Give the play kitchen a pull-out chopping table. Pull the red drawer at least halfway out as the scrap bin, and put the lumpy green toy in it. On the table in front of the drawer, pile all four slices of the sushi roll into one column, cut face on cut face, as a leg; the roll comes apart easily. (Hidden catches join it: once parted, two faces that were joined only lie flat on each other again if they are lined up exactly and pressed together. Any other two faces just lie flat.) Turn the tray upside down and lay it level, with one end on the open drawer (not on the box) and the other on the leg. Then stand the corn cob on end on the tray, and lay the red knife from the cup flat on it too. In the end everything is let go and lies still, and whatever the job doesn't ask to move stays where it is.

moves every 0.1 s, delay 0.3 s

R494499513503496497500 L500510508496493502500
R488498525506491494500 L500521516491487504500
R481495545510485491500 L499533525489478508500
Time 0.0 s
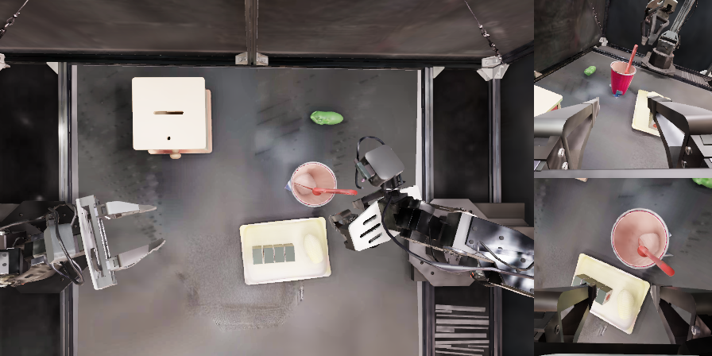C587 R537654235459591505416464459053 L457648230594523525470521593053

R477494558512480489500 L499538532489471512500
R479499565512477486500 L499538532491468516494
R484503567511476485500 L500532530493467517494
R492510564508474484500 L500529527493467517494
R497516562505474483500 L499527525493467517500
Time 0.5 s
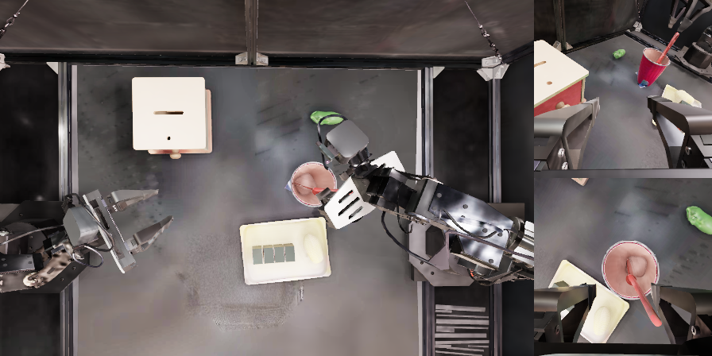C587 R531656249471595507425482437053 L456662240580539546442527577052

R505523559502475482500 L500523523492467516500
R510527557499475482500 L500522521492467516500
R515531552496476483500 L500518519491469513500
R519532549494478484500 L500514516491472509500
R517527542494482487500 L501510512492479506500
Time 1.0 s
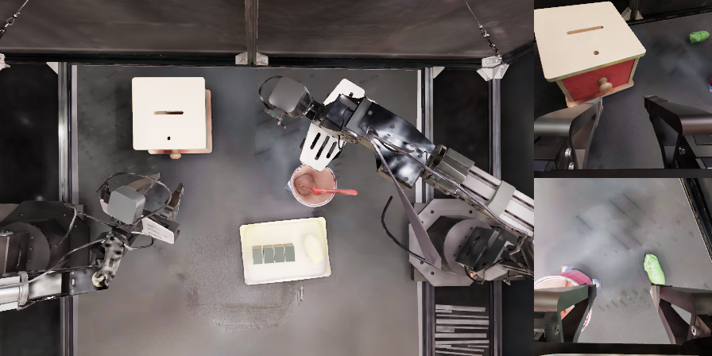C587 R529668278498600507463506407053 L455678252529564571405508531046

R515522536495485489500 L502506510494484504500
R511514527496488493500 L504500506496491501500
R508509521497491496500 L504496504498496499500
R504499515499496499500 L504494503
R501494509 L504494503
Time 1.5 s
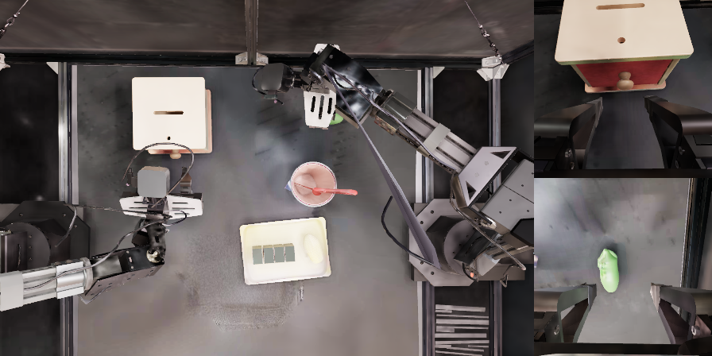C587 R536684294519598499493500400053 L453685256498574568400497500046

R499490506 L504494503
R499490505 L504494503
R499489505 L504494503
R499489505 L502496501
R500491504 L502496501
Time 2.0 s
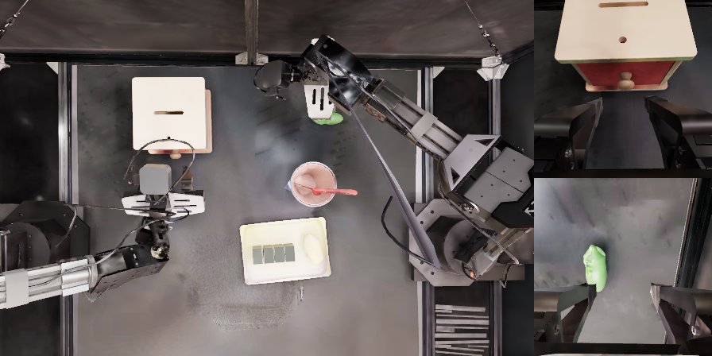C587 R537686296522598497497498400053 L453684256497574567400497499046

R500492503 L501497501
R499492502 L501498500
R499494501
R500496501
hold
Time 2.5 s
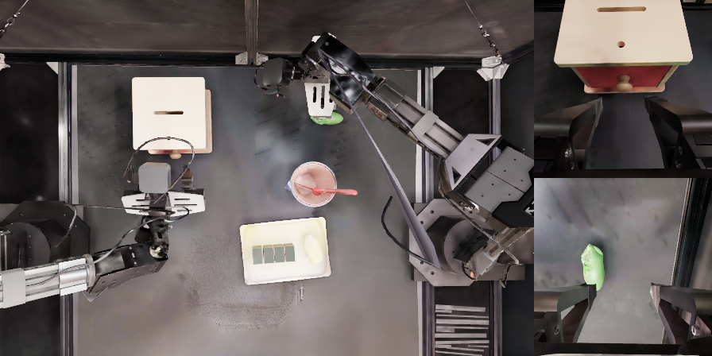C587 R537684297521598498497499400053 L454683257499574567400499499046

hold
hold
hold
hold
hold
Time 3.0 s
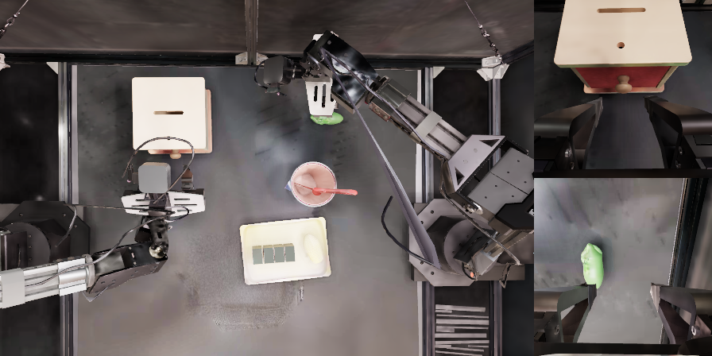C587 R537683298520598499497499400053 L454683257499574567400499500046

R499510488
R498519475
R499525465
R497521469
R497528477 L501511510
R500536484 L500522520
R502535488 L498524520
R502532489 L495521516
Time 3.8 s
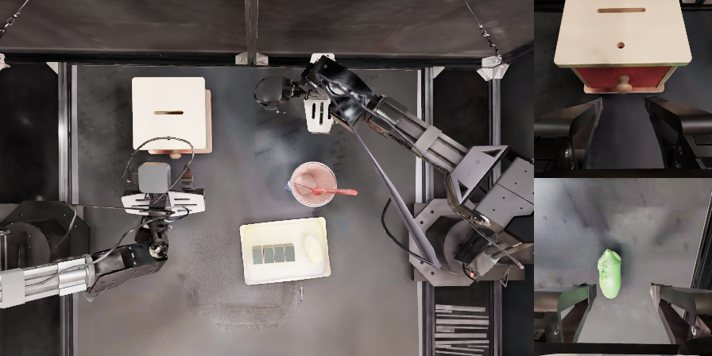C587 R536690290520598500497500400053 L455683257500574567400499501046

R501529490498500497500 L494518511
R502523491498500497500 L493514506
R502517491498499497500 L493510503
R503513491498499497460 L494508500500499502460
R503513491498500497460 L493508500500499502460
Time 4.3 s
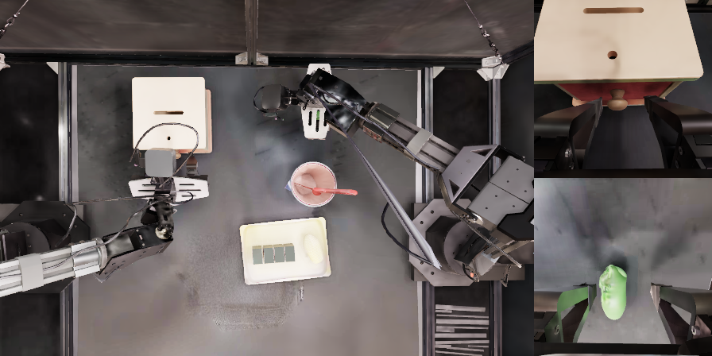C587 R536698289518598501496501400053 L456689264501574568400501501046

R502513490498500497461 L496505499500499501469
R502513490498500497479 L498504499500500500477
R503512491497499498479 L498504499500500500477
R503512492497499498479 L498504499499500501477
R502497492497500498490 L498503491
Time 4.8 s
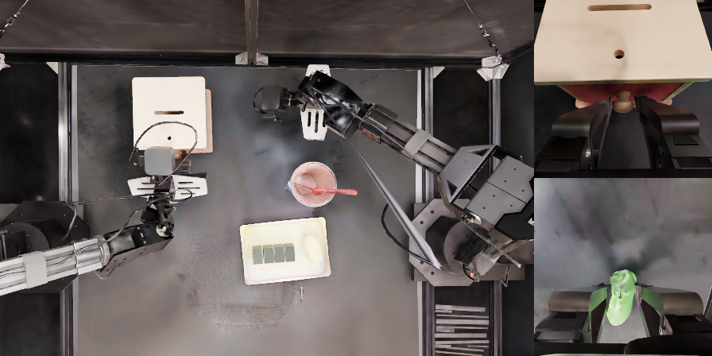C587 R536699289519598502496502400022 L454690265499573568400499500024

R502481492497500498490 L499503483
R501470493498499498490 L498504478
R498459498 L499503474
R496455499 L499502472
R496454499 L499502471
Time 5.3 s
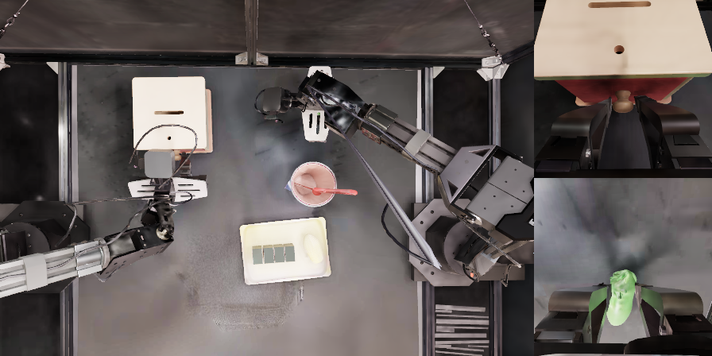C587 R538695287522598498495499400022 L454690262499573568400499499024

R496467499 L498502478
R497482499 L498502476
R496492499 L498502473
R496495498 L498502471
R496496499 L499501480
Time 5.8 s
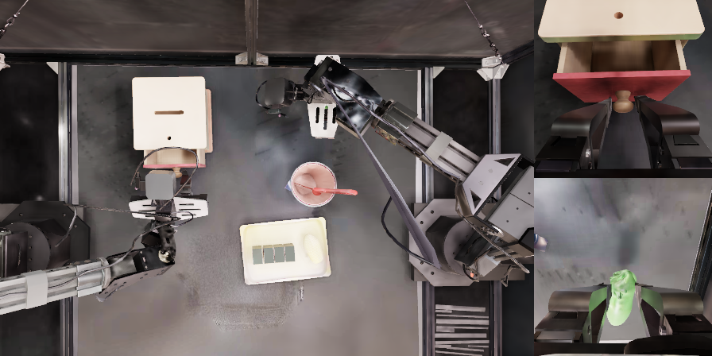C587 R538681287522598499496500400022 L455690253499573568400499499024

R495496499 L498502484
R496496498 L499501485
R497496499 L499502485
R498497500 L499501486
L499501488
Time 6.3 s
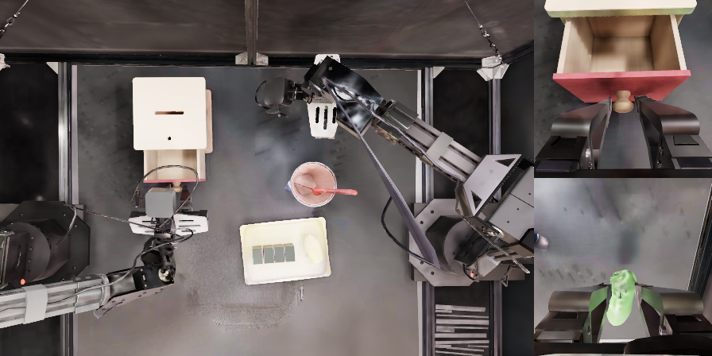C587 R537680287521598499496500400022 L455690245499573568400499500024

L499501488
L499501488
L499500489
L499501493
L499501496
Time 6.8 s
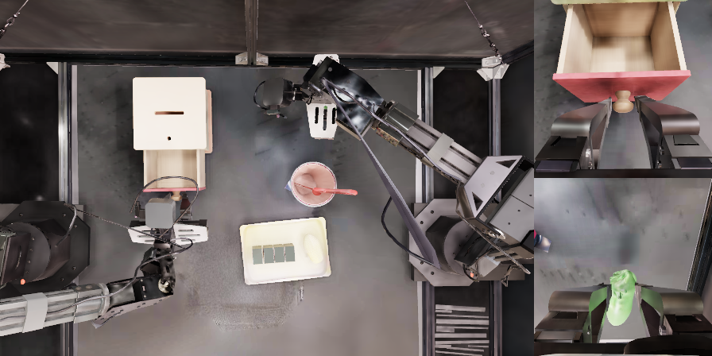C587 R537679287521598499497500400022 L455690241500574568400499500024

L499501497
L500501497
L500501497
L499500498
L499501498
hold
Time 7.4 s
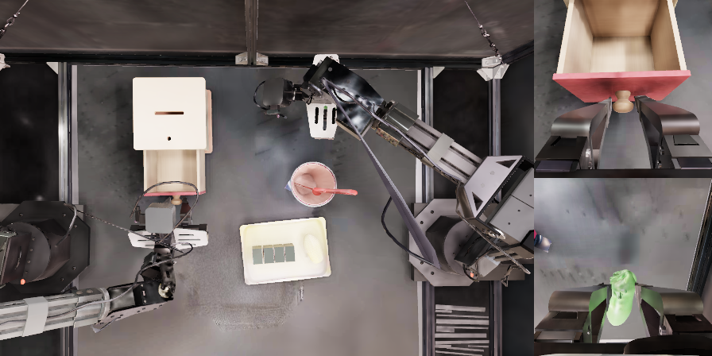C587 R537679287521598499497500400022 L455690239499574568400499500024

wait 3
R487498495501499505490 L500501500500499499519
R472497490502498510490 L500501500500500500519
R453494482503496516490 L500500500500500500515
R441493478504495519490 L502498501
R435491475503496521490 L502491494
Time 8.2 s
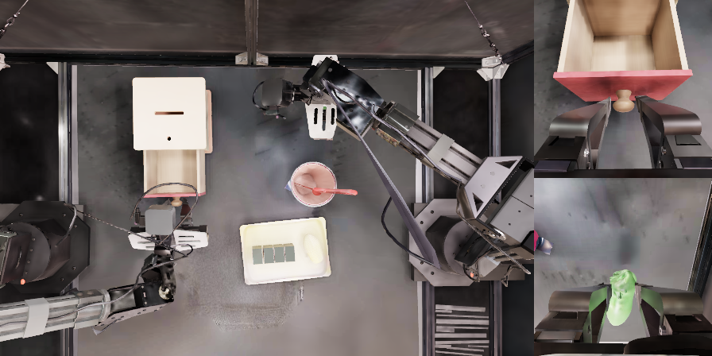C587 R533679286516599500498501400022 L454691238498574567400499499040

R431490475503496523490 L503482486
R431488476502498523490 L510480480505511497500
R432489476501499523490 L517483479508520495500
R431490476499500522490 L522489479510529494500
R431493475499500521490 L524494482511533494500
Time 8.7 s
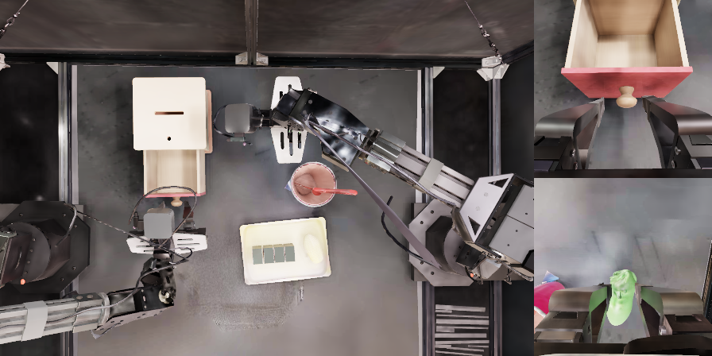C587 R506675274485599504505505400021 L455688235500573569400499501041

R431496475498500521490 L527497481511535493500
R431497474497500521490 L529497479510536493500
R433496476496502520490 L531498476508537494506
R432495476495503520490 L533498475506538495506
R443506480496502517490 L536498472504538495505
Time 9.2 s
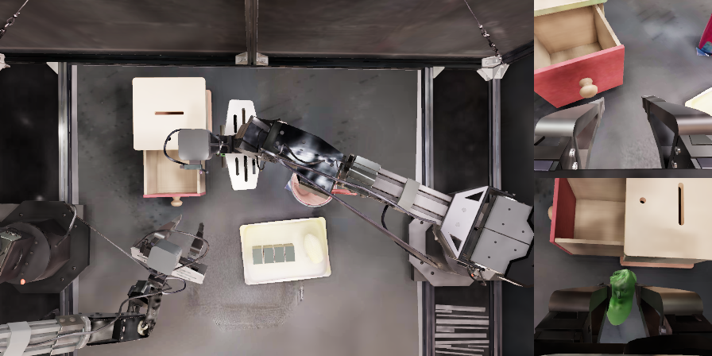C587 R476669262453588502506506400021 L467685226541559570412503548041

R453518484496502513490 L539498470503538496500
R470531493497502508490 L539500470502537498500
R482541498498501503490 L540502469503536500500
R490541500 L536502472504532502505
R495540501 L534500474504528502505
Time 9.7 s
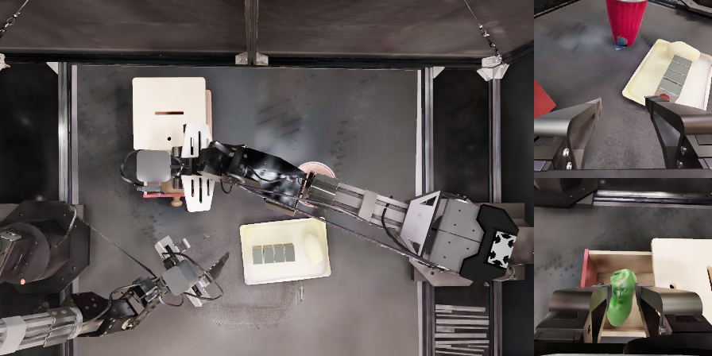C587 R454672253434575498503501400021 L484685213577551537454506588048

R498532501 L527499480504521501500
R500528500 L521498486504516501500
R501521499 L514497492503509500500
R503517498 L508496498501504499500
R502512499 L505496501
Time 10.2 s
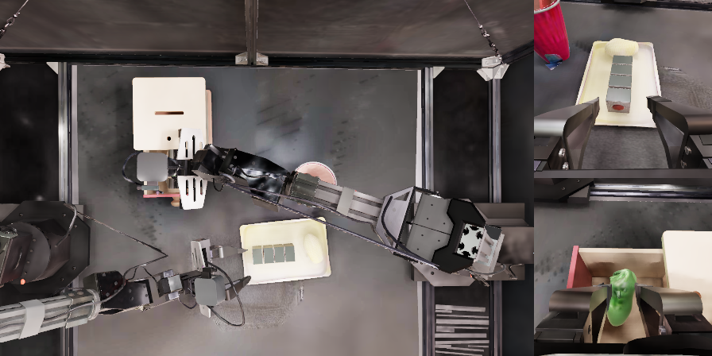C587 R450683254432574498503501400021 L497687202584553508491500600052

R503511500 L504496502
R502511499 L504497503
R502509500 L504496503
R502509499 L503497502
R501505499 L502498501
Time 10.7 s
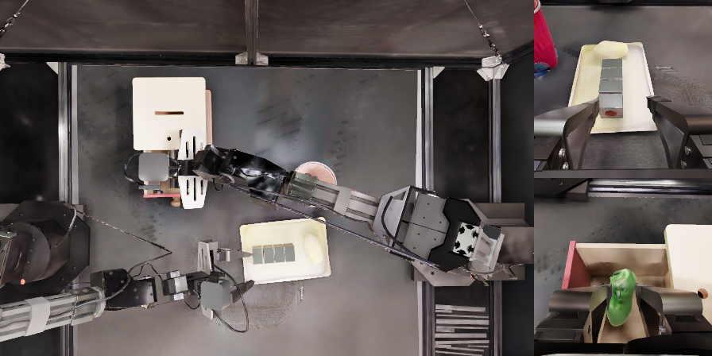C587 R450685254433574498503500400021 L498686201585553505495499600052

R501503499 L501498501
hold
hold
hold
hold
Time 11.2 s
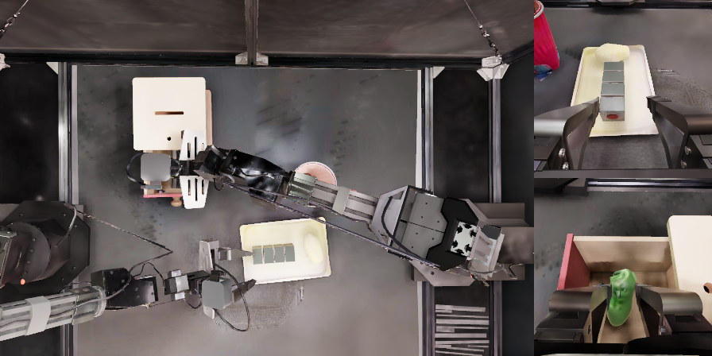C587 R451687254433575498503500400021 L498686201585552505495499600052

hold
R500500499501500500514 L503509507
R500500500500500500507 L505520514
R500500501500501500505 L507528514
L507529508
L505523500
L504518498
R500490500 L502510499
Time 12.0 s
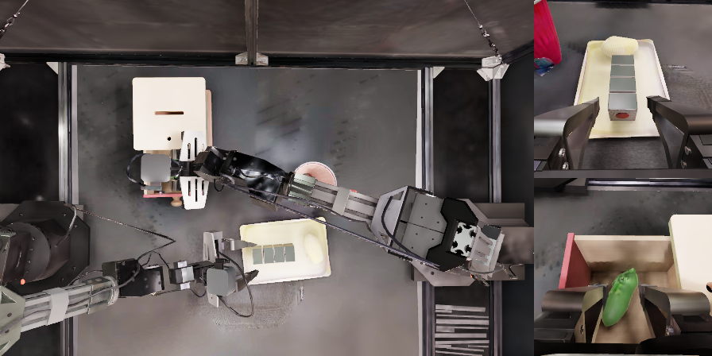C587 R451687253433575498503500400028 L501694206585552505494499600052

R499480500 L501506499
R503464499 L499502499500500501460
R505445500500501502500 L499502500500500501460
R525443495494509498506 L499501500500500500462
R545454492488518494506 L499501499500500500466
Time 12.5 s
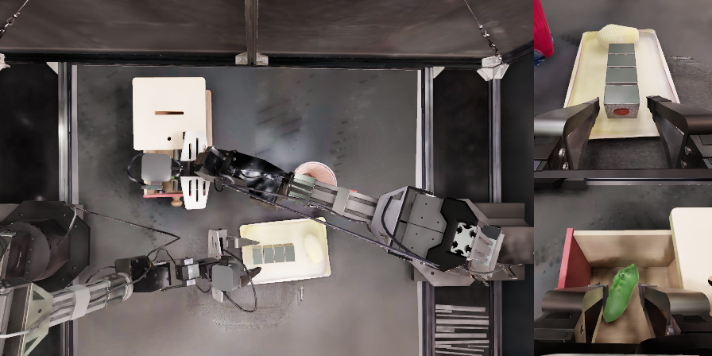C587 R453687253436577498502499400028 L502698205585552505495499600039

R561466488486522491510 L499501499500500500466
R567474486486523490507 L499501499500500500466
R570479484487523490511
R570484481488524490508
R569492475489523489510 L499489499
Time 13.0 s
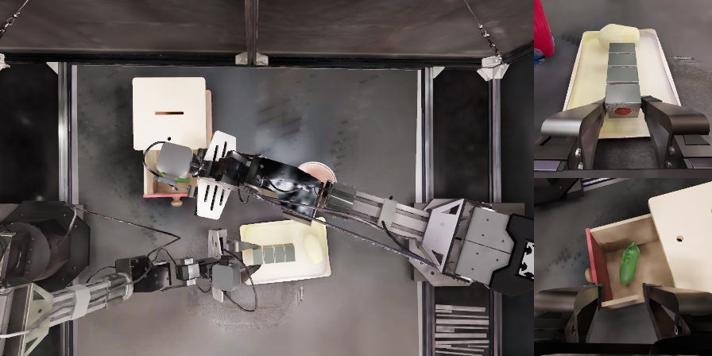C587 R472670249444583500474482405040 L502698205585552505494499600035

R567500471490523489506 L498478499
R564508465491522487500 L485472500
R561515462492520486500 L472470499
R557523458494517485500 L468477499
R553527457495515484500 L471485498
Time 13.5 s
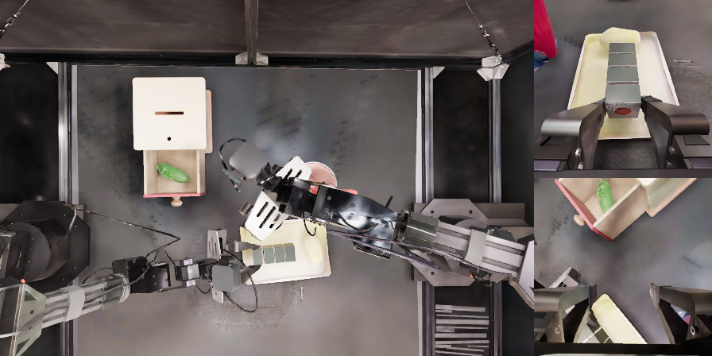C587 R499666240457590502439473425052 L501695206585553506493500600035

R549531456498512484500 L482492499
R548533457500511483500 L491495499
R542529463502508485500 L497497500
R537526469504505486500 L498498500
R528519478504503489500 L498498500
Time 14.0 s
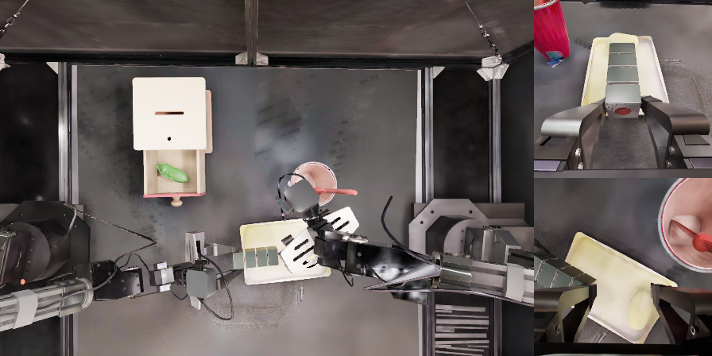C587 R525677218481598502415485450052 L491688206585552506493500600035

R522517484504501491500 L498498499
R515512494503501494500 L498499499
R508509500502500496500
R506508503502500496500
R505507504502500497500
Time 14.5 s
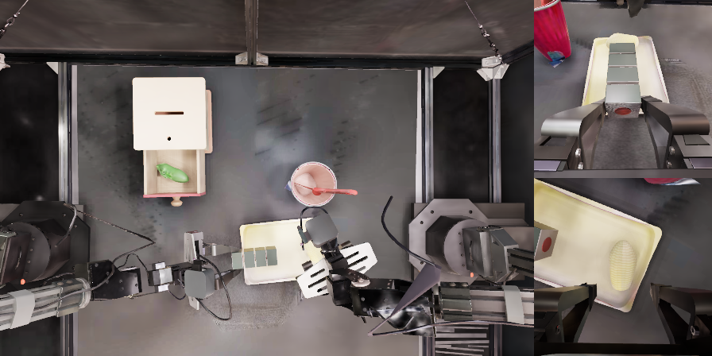C587 R535683207493600506411497455052 L491687206585552506493500600035

R504507503501499497500
R504507503501499497500
R503505503
R502503503
R501502502
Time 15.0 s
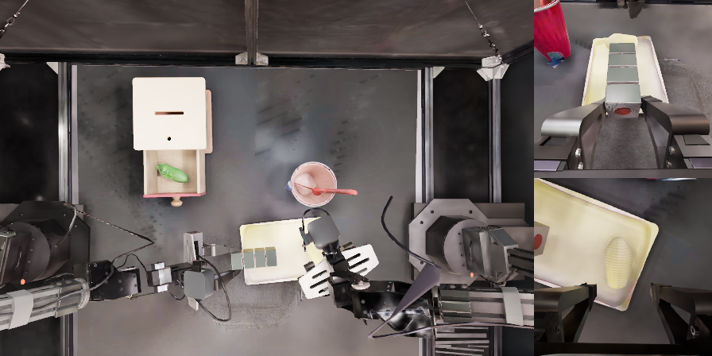C587 R536684207495600507410498456052 L490687205585552506494499600035

hold
hold
hold
hold
R493512506 L492497501497501507490
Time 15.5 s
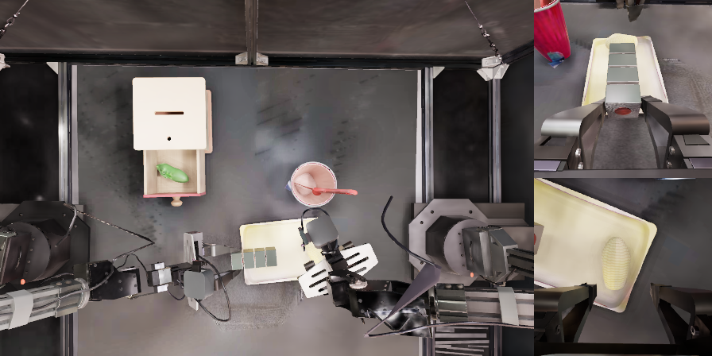C587 R537685208496600508411500455052 L490687205585552506494499600035

R485524511500498500500 L485494502493502514490
R486531510 L477489504491503521490
R490533506 L473487508489502526490
R494525501 L473482507490502528490
R498519501 L473481506493503530490
R498510501 L473481507496503533490
R500504501 L474480507498504534490
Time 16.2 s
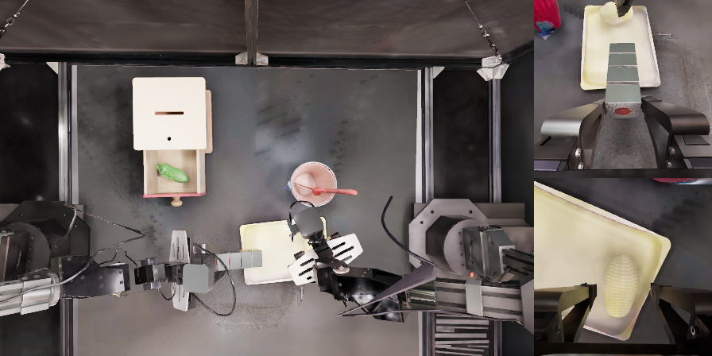C587 R533698211497600508412501453052 L479684205563577492498512599035

R500501500500501501460 L475481508500504535490
R499499500500501501460 L476483508502503535490
R499499500500501501462 L477486507504503536490
R499499500500501501463 L479486507505503536490
R499499500500501500463 L481487505506503536490
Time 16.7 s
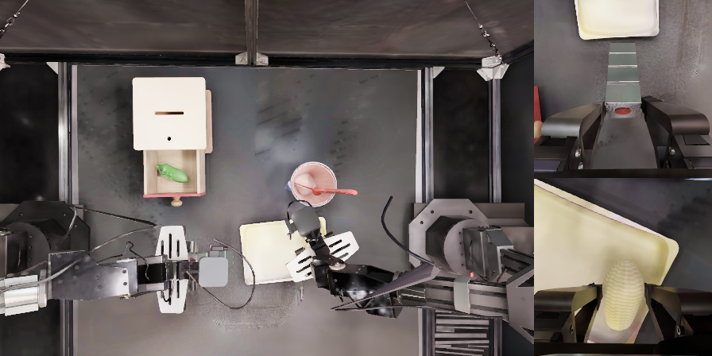C587 R533700211496600508412501452038 L466677207515598486498514599035

R499499500500500500463 L482487505506503535490
L486491502506503531490
L490494502506502528490
R499494500 L494507502505501518490
R499490500 L496518501503500509490
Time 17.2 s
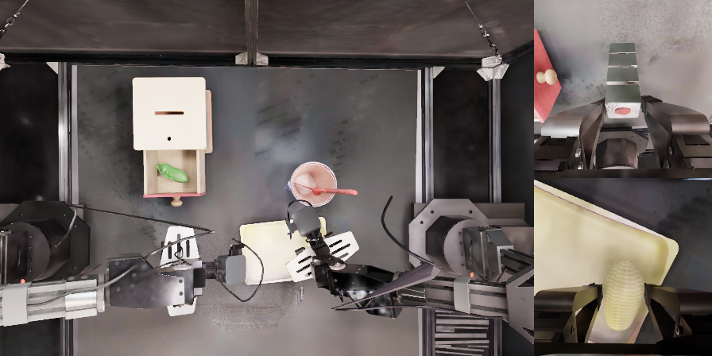C587 R533700211496600508412500453038 L457673209467594493499507600035

R498478500 L500520500502499503490
R496467500 L499519500
R495466499 L499515501
R494469499 L499514500
R495480498 L499512500
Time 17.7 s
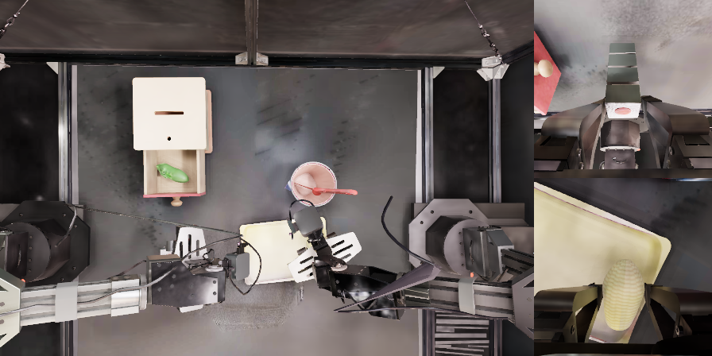C587 R534696211498600508412502453038 L454678209449586498500502600035

R495488498 L498512499
R495493499 L498508500
R495495498 L498505500
R495495498 L498503500
R495495499 L498502500
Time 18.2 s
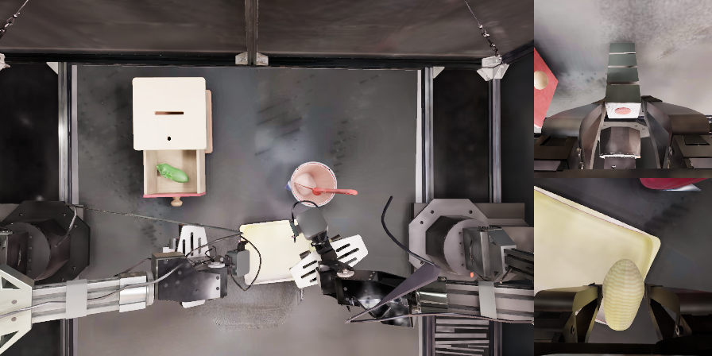C587 R534689211498600508411502454038 L454683209449586498500502600035

R496496499 L498502500
R498497499 L499502500
R499498499
hold
hold
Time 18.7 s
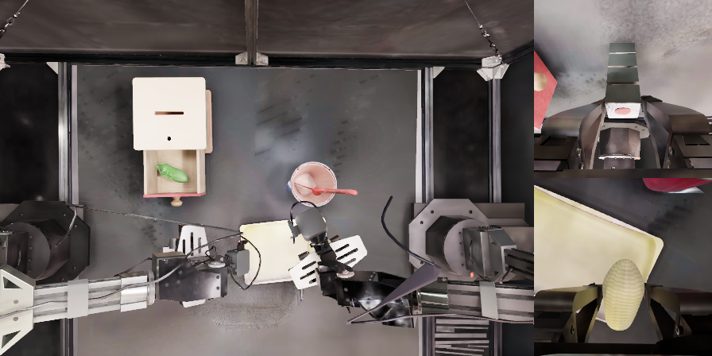C587 R533688211497600508412501453038 L454683209449586498499502600035

hold
R496500495496498508490 L500502500500500501516
R493499490492496514490 L500502499500500501516
R491500484489494523490 L500502500500500501514
R491502482488493528490
R487502478491491532490 L504488500
R486502476495492534490 L506477500
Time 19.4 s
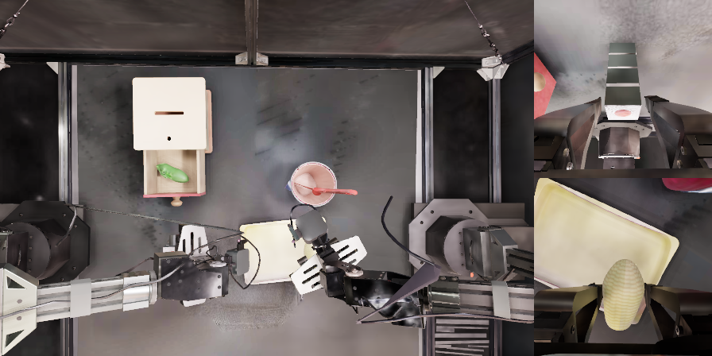C587 R529686207480598499416482449038 L454684209447585498499501600050

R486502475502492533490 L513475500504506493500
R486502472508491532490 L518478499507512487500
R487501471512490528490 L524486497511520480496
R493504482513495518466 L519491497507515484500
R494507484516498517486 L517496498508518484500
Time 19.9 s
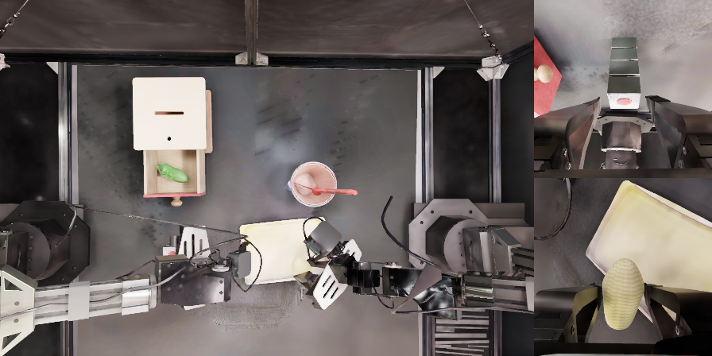C587 R522685198438578488442444441036 L455679210448585503503498600050

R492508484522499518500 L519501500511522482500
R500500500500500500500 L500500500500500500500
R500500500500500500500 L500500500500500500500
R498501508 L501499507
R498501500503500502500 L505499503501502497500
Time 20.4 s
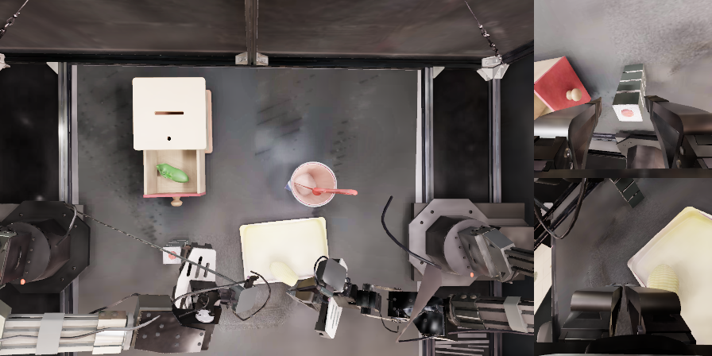C587 R516683187417555493469443424000 L463678206472593525526483595047

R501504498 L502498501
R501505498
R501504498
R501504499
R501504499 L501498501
